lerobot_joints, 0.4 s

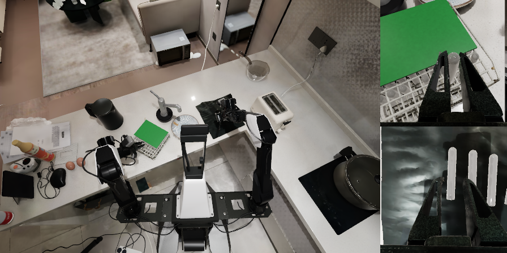R joints 19 109 -81 4 -3 -8, 486 -182 68, 53 22 -82, 37 -93 0, 20. L joints 28 76 -25 -7 -73 63, 269 275 137, 51 -75 -41, -83 -56 -2, 10. Camera -96 26 1042, 46 -1 -89, -2 -100 0
{"right_j1.pos": 18.7, "right_j2.pos": 108.6, "right_j3.pos": -80.6, "right_j4.pos": 4.3, "right_j5.pos": -2.8, "right_j6.pos": -7.5, "right_grip.pos": 19, "left_j1.pos": 27.9, "left_j2.pos": 75.7, "left_j3.pos": -25.1, "left_j4.pos": -6.5, "left_j5.pos": -72.7, "left_j6.pos": 63.2, "left_grip.pos": 10}

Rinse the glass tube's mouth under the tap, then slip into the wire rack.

{"right_j1.pos": 18.7, "right_j2.pos": 108.6, "right_j3.pos": -80.6, "right_j4.pos": 4.3, "right_j5.pos": -2.8, "right_j6.pos": -7.5, "right_grip.pos": 22, "left_j1.pos": 27.7, "left_j2.pos": 76.8, "left_j3.pos": -24.4, "left_j4.pos": -7.2, "left_j5.pos": -72.7, "left_j6.pos": 63.4, "left_grip.pos": 0}
